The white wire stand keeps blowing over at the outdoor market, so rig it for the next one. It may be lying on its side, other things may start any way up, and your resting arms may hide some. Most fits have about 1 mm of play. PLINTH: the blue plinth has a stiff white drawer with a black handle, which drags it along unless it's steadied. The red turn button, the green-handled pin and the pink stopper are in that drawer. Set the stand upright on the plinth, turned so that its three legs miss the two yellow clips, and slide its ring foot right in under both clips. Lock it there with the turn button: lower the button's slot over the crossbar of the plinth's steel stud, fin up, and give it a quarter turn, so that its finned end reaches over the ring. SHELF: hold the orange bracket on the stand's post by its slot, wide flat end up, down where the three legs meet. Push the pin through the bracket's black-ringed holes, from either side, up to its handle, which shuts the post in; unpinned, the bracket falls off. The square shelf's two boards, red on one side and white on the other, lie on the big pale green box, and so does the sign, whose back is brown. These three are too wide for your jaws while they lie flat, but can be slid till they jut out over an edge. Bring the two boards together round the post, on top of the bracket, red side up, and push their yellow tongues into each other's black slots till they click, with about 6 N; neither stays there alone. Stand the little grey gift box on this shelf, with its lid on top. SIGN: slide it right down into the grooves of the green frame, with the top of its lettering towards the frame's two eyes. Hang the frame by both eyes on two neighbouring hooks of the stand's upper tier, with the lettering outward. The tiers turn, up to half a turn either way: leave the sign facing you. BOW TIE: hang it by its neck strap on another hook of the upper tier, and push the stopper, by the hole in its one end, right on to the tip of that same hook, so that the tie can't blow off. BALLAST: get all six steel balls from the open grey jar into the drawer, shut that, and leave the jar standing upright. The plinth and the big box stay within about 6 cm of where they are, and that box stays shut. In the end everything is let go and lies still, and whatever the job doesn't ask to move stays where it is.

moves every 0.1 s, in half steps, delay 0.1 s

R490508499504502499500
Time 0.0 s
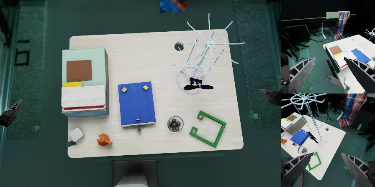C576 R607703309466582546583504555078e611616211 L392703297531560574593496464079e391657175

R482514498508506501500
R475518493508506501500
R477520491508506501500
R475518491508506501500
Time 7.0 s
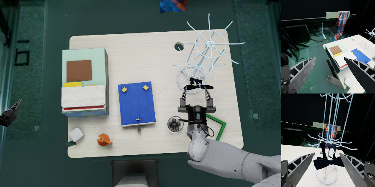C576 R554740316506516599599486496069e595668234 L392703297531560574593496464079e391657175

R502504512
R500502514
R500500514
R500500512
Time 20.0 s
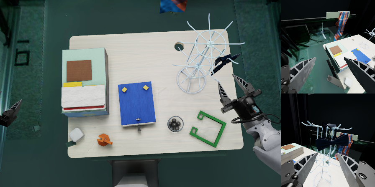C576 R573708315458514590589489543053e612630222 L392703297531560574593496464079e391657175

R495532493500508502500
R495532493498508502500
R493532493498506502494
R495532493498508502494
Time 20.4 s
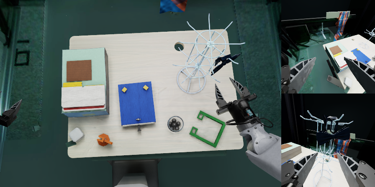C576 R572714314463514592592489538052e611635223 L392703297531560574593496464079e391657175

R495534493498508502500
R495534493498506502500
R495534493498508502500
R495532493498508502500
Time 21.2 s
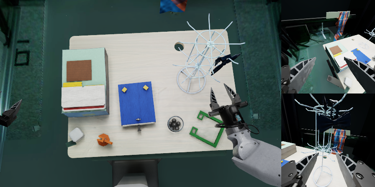C576 R571726313475513596596492526045e608647226 L392703297531560574593496464079e391657175

R495534493498508502500
R495534493498508502500
R493534491498508502500
R493532493498508500500e488534487
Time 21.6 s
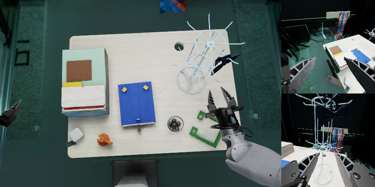C576 R571731312480513597598493521042e606652226 L392703297531560574593496464079e391657175

R493532493498506502500e486534484
R496532488498508502500
R495534491498508502500
R493532495500508502500
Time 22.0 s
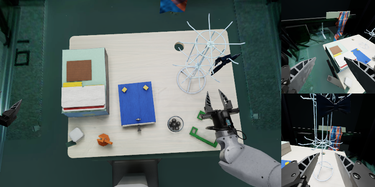C576 R570738311486513598599494515042e603659225 L392703297531560574593496464079e391657175

R496532497500508502500
R493532495498508502500
R494530497498508500500e480534483
R494530497500508500500e477536479
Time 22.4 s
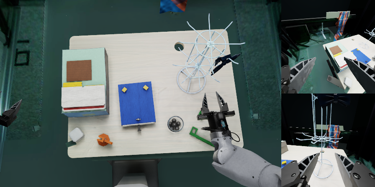C576 R569743312491513599599495509042e599665224 L392703297531560574593496464079e391657175

R497534490498510502500
R495526493498506502500
R492520501498506502500
R493524507498508502500
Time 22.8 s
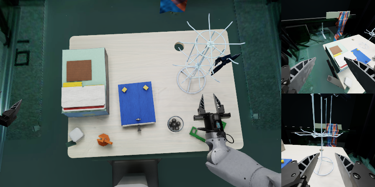C576 R568749311497514599600496504042e595671222 L392703297531560574593496464079e391657175

R489526509500510502500e472534484
R489526509500510500500e469536480
R488532504496510503500
R490522501498506502500
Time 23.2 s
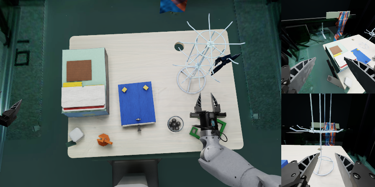C576 R567754313503514599600497497042e590676221 L392703297531560574593496464079e391657175

R487514510498506500500
R488514518498506500500
R483514522498506502500e471524494
R484516520498508502500e469526492
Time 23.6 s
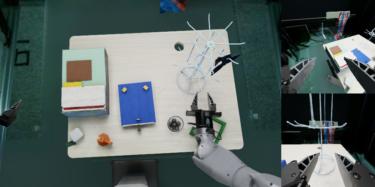C576 R564756315507515599600497494042e586680221 L392703297531560574593496464079e391657175

R486518514498508502500
R484518516498506500500
R490508513
R490506513498504500489
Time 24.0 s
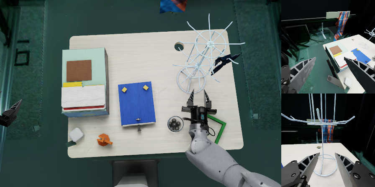C576 R562759319511516598599498489042e581684221 L392703297531560574593496464079e391657175

R492508515498506500489
R490506517498506502494e475516495
R490508513e477514493
R493510507498504500500
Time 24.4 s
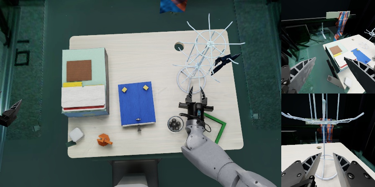C576 R560760322514518597599499486031e577686222 L392703297531560574593496464079e391657175

R491510507
R491504511500504500500
R493504511
R493504509
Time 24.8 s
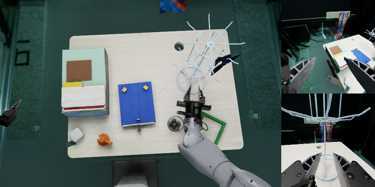C576 R559762324516518597599499484031e574688223 L392703297531560574593496464079e391657175

R495504509498502500500
R495504507
R495502507
R495504507500502500500e483508496
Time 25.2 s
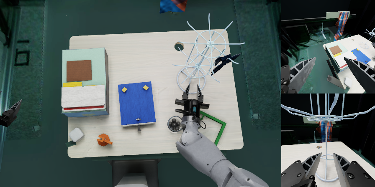C576 R557763326517519597598499483031e572689224 L392703297531560574593496464079e391657175

R495504509498504500500e483510496
R495508505
R495506505
R495504507
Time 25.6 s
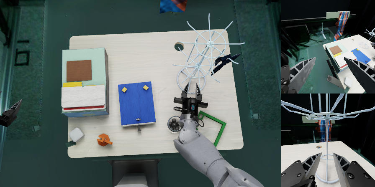C576 R557764327519520596598499481031e570690224 L392703297531560574593496464079e391657175

R493502507500502500500
R495502505
R496502503
hold
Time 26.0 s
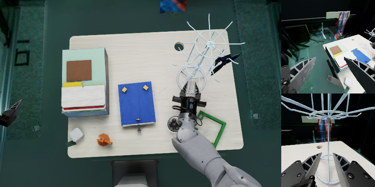C576 R556764328520520596598499480031e568690225 L392703297531560574593496464079e391657175

hold
hold
R503502510
R505504520
R507502521
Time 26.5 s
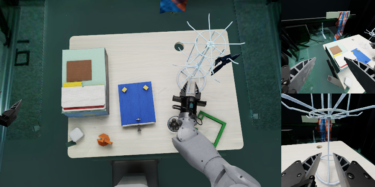C576 R556765329520520596598499480031e568691225 L392703297531560574593496464079e391657175

R505502520500500502500
R504504518
R504502516
R504502514
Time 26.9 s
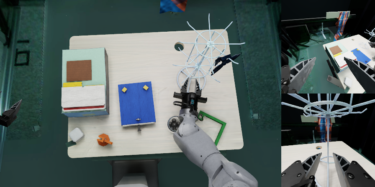C576 R557765333519520596598499480031e566691228 L392703297531560574593496464079e391657175

R504502514
R504502512
R501500510
R501500510
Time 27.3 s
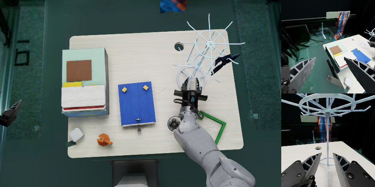C576 R558766336519520596598499480031e564691230 L392703297531560574593496464079e391657175

R501502510
R503502510
R503502510
R501500510500500502500
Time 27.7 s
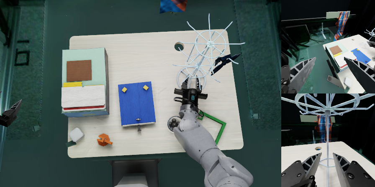C576 R558766338519520596598499480031e563691232 L392703297531560574593496464079e391657175

R501500508e492504499
R503502508
R503506506
R501504508
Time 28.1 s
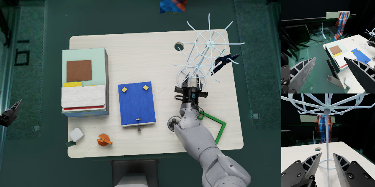C576 R558767339519520596598500481031e561691232 L392703297531560574593496464079e391657175

R501500508
R503500504500500500469
R500500502500500500469
R500500500500500500484
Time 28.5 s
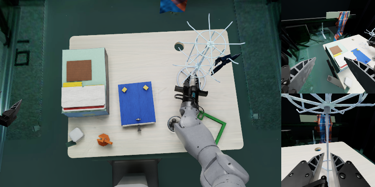C576 R558767340519520596598500481011e560691233 L392703297531560574593496464079e391657175

R500500500500500500495
R500500500500500500495
R500500500500500500495
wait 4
R500488500 L510508499
R500478500 L518514496
R500470500 L526518495500504500500
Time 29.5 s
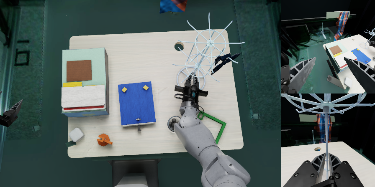C576 R558766340519521596598500480006e562691233 L393704297530560574593496464079e391658175

R500468500 L526520495
R500468500 L526522495
R500468502 L525520493500502500500
R502468502 L525520493
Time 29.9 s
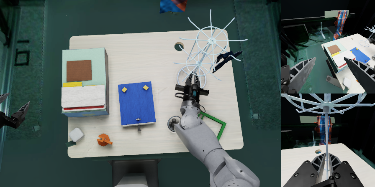C576 R558760340519521596598500480006e568690229 L398708296532560574593497463079e392659174

R502468502 L524520495500504500500
R500476500 L524520495
R498484500502496500495 L524520495
R496488499 L526518495500502498500
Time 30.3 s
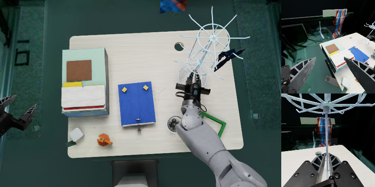C576 R558756340518521596598500481006e572688228 L403712295533560573592497461079e393659173

R496488499500496500495 L526518495
R494486499 L524518495502502500500
R496486499502496500495 L526516497
R496488499 L526518497500504500500
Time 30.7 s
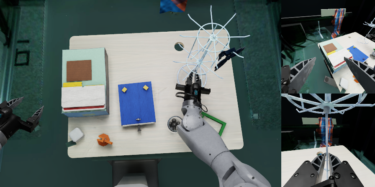C576 R557754339516521596599500483006e574688227 L407716294534559573592497460079e394660172

R496488499502496500495 L524516497
R490488497502494502495 L522516497
R487492496500492500495 L524516497502502500500
R487494494500490500495 L526516497
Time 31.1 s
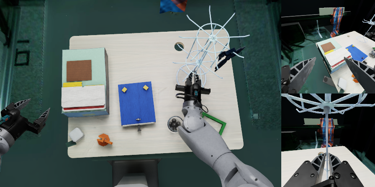C576 R556753339513521597599500486006e575687226 L411719294535559572591497458079e395661172

R487492496502490500495 L526518497500502500500
R489492495502492500495 L526516497500504500500
R487490494502490502495 L526516497
R487490494502490502495 L524516497
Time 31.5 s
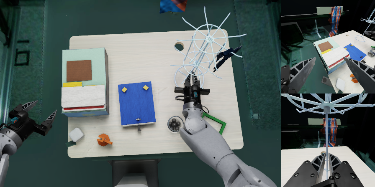C576 R553753337506521598600500494006e577686225 L416723293536560572590498457079e396662172

R489492495502492500495 L524516497502502498500
R487492496502492500495 L524516497502504500500
R485492494502490500495 L522520495
R485492494502490500495 L524518497
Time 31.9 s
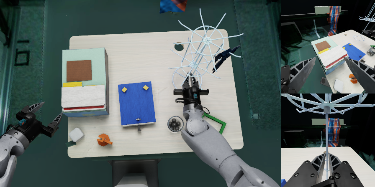C576 R551752336501521598600500499006e579685224 L420726292537559572589498455079e397663172

R485490494502490500495 L524516497500502498500
R485490494502490502495 L524516497
R485490494502490502495 L522520497500504500500
R487492494500490500495 L524520497
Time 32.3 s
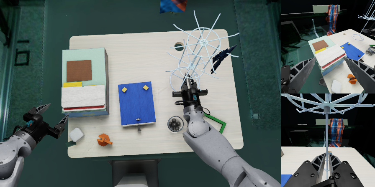C576 R547752334493521598600500507006e581684224 L426730291539559571588497453079e398665172

R487492494500490500495 L522516497
R487492494502490500495 L522516497502502500500
R487492494502490500495 L524518497
R485492494502490500495 L524520495
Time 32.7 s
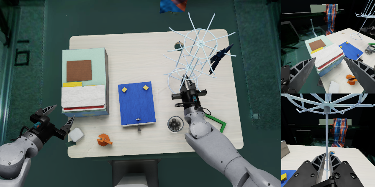C576 R545751333487521597599500513006e583683223 L430733290540559571588498452079e399666173

R485492494502490502495 L524518495500502500500
R485492494502490502495 L524518497
R487492494502492500495 L522518497500502500500
R485490494502492500495 L524518497
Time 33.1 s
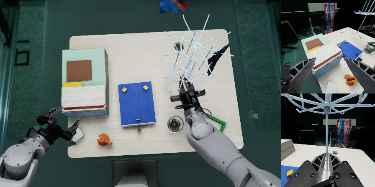C576 R542751331480521596598500521006e584681223 L435738289541559570587498451079e400668173

R483490494500490502495 L522518497502502500500
R485492494500490502495 L524518497
R487492494502490500495 L522518497500502500500
R483492492502490500495 L524518497
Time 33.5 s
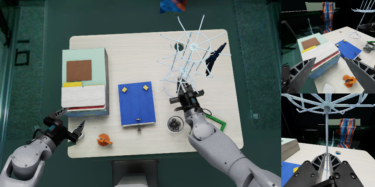C576 R539751329474522594596500526006e585681223 L439741288541558570586499450079e402670174

R483490494502490500495 L522518497500502500500
R483490494502490502495 L524518495
R483490494502490502495 L524518497502502500500
R483490496502490500495 L524518497502504498500
